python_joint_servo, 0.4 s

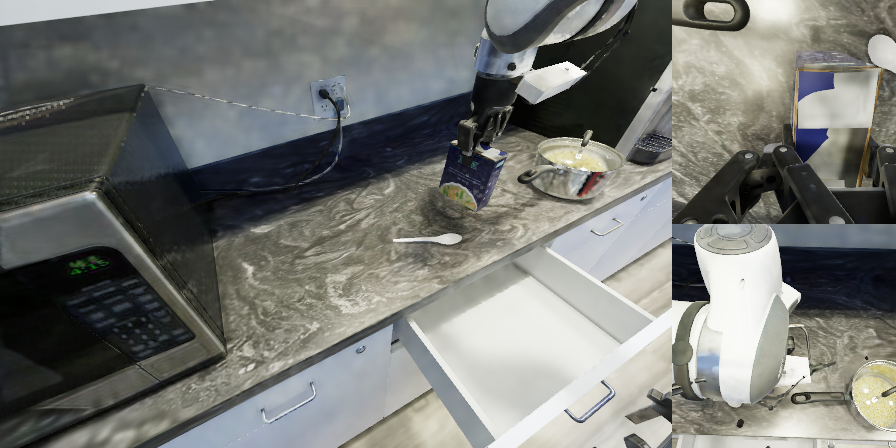R joints 9 24 -13 -94 6 119 -14, 673 -27 160, 2 1 -100, -12 99 1, 46. Camera 327 460 464, 69 -29 -66, -46 -88 -9
arm.servo_j([0.151, 0.422, -0.226, -1.644, 0.106, 2.073, -0.251])
arm.gripper.move(0.046)

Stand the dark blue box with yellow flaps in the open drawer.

arm.servo_j([0.153, 0.422, -0.230, -1.618, 0.096, 2.032, -0.240])
arm.gripper.move(0.007)
